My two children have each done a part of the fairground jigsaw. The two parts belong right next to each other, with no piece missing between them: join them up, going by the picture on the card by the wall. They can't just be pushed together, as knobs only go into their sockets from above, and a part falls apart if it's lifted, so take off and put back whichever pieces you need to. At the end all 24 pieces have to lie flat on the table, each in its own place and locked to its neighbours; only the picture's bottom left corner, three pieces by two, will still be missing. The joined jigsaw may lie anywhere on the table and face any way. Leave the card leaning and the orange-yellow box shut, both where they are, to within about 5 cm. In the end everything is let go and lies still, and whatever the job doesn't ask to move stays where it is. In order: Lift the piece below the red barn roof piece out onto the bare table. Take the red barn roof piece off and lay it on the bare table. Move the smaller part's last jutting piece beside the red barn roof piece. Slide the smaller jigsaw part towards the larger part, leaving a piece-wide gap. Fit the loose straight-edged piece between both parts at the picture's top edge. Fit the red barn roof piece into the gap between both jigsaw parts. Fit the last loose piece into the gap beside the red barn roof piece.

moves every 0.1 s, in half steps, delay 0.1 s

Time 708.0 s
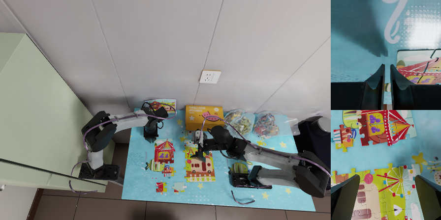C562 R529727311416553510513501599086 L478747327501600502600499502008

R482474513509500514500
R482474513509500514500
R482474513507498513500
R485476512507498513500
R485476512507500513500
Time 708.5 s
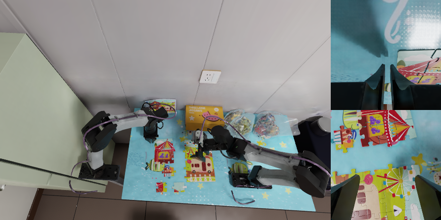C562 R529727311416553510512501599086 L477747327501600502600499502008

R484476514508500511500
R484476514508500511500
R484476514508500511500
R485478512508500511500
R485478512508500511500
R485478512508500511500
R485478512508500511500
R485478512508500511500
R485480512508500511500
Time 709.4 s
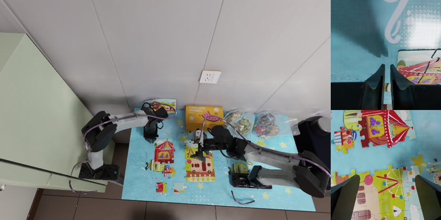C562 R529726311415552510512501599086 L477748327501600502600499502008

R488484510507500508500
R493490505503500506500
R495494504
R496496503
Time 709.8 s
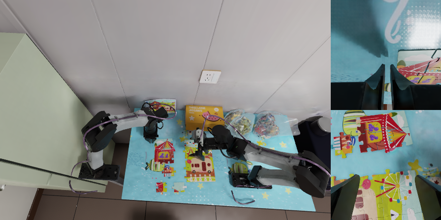C562 R527724312413549511512499599086 L477748327501600502600499502008

hold
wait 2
L504502500
L508508497502500496500
L509510496
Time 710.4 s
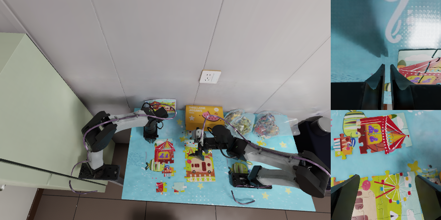C562 R527724312413548511512498599086 L477748327500600502600500502008

L510512498
L514510507504500493500
L516506513505500491500
L516506513505500491500
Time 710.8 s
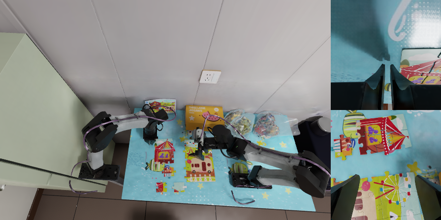C562 R527724313413547512512498599086 L476749325499600500600501502008

R503504499 L516504513505500494500
R503504499 L516502513505500494500
L516502513505500494500
L515502515505500494500
R501504498 L515502515505500494500
R501504498 L516502513505500494500
L516502513505500494500
R501504498 L515502515505500494500
L516502513505500494500
L515502515505500494500
L515502515505500494500
L515502515505500494500
L515502515505500494500
L515502515505500494500
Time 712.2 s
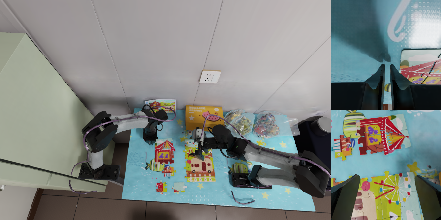C562 R527724313413547512512498599086 L477749325500600500600500502008

L513502514505500496500
L511502510
L507502508
L505502507
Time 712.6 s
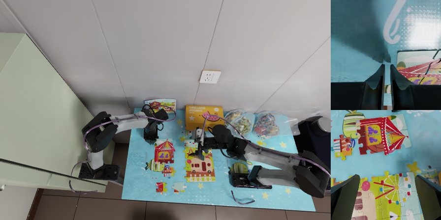C562 R527724313413547512512498599086 L478749326502600502600498502008

L503502506
L503502506
L504502505
L503502504
L503502504
L503502504
L503502504
L503502504
L503500504
L503500504
L503500504
L503500504
L499510502498500504500
L495518497495500506500
L493520496495500506500
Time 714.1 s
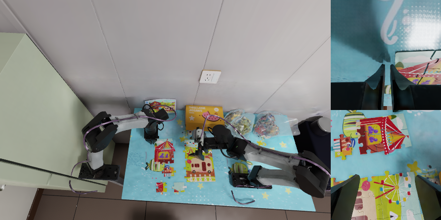C562 R527724313413547512512499599086 L479749326502600502600498502008

L490522493494500508500
L489520494494500508500
L491518495496500507500
L491518495496500507500
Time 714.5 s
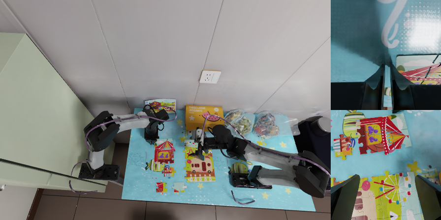C562 R527724313413547512512499599086 L478751326500600501600500502008

L489518494496500507500
L495508497498500504500
L498500499500500500500
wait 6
L498498499500500500507
L498498499500500500507
L498498499500500500511
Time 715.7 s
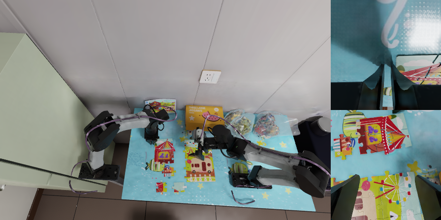C562 R527724313413548511512499599086 L478751326500600501600500502012

L498498499500500500508
L498498499500500500505
hold
hold
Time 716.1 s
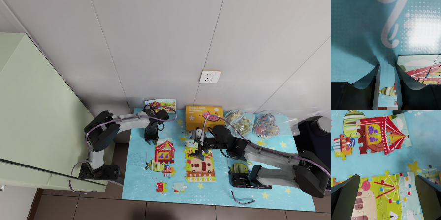C562 R527724313413548511512499599086 L478751326500600501600500502021

hold
L498498499500500500507
L498498499500500500507
hold
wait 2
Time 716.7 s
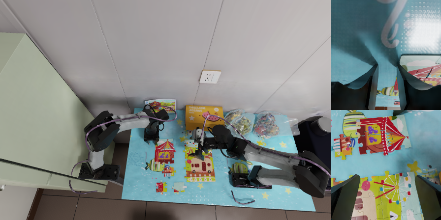C562 R527724313413548511512499599086 L478751326500600501600500502028

hold
hold
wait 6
L500500500500500500507
L500500500500500500507
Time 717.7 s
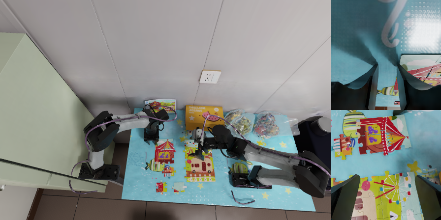C562 R527724313413548511512499599086 L478751326501600501600499502029

hold
hold
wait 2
L500500500500500500506
L500500500500500500506
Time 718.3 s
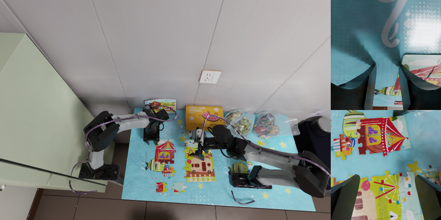C562 R527724313413548511512499599086 L478751326501600501600499502036

hold
hold
hold
hold
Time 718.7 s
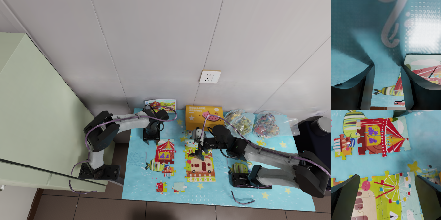C562 R527724313413548511512499599086 L478751326501600501600499502040

L500500500500500500507
L500500500500500500507
hold
hold
hold
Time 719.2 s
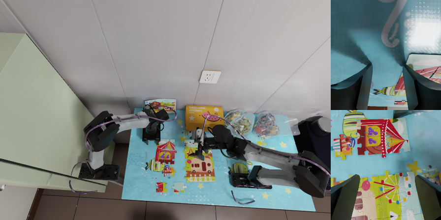C562 R527724313413548511512499599086 L478751326501600501600499502047

hold
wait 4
L500500500500500500488
L500500500500500500488
L500500500500500500492
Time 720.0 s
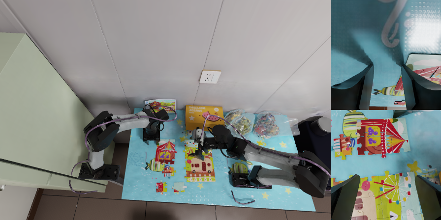C562 R527724313413548512512499599086 L478751326501600501600499502039

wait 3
L498482499
L500466500
L498442499
L500426500
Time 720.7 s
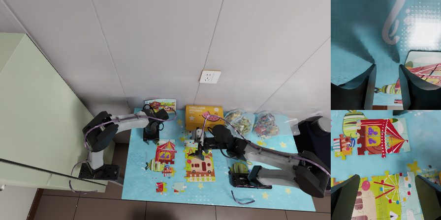C562 R527724313413548512512499599086 L478749326501600501600499502035

L500434473500508500483
L497450442499518502483
L491466414497524505490
L487486430496518507500
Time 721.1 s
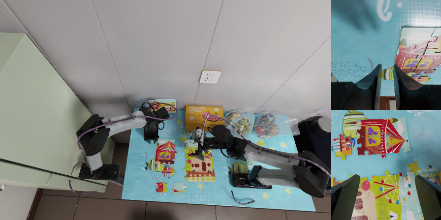C562 R527724313413548512512499599086 L480739322504600503600496497018

L482498432495518509491
L482506430496518507491
L485506417497522505500
L491502432498518504500
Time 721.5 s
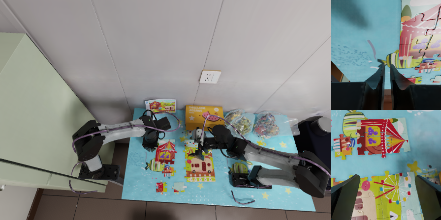C562 R527724313413548512512499599086 L478738309502600502599498484008

L503514456499510502500
L509526475499506502500
L511536479
L515536485500504500500
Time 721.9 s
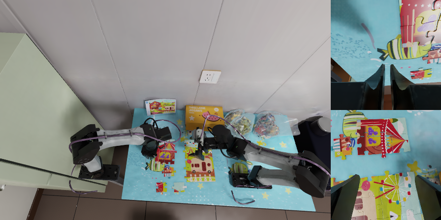C562 R527724313413548512512499599086 L477739301501600501597499476008

L518538491
L517538498
L515540501
L515538501
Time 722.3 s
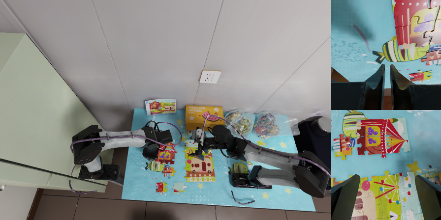C562 R527724313413548512512499599086 L479741300503600502597498475008

L512534499
L512532499
L512534499
L510532498
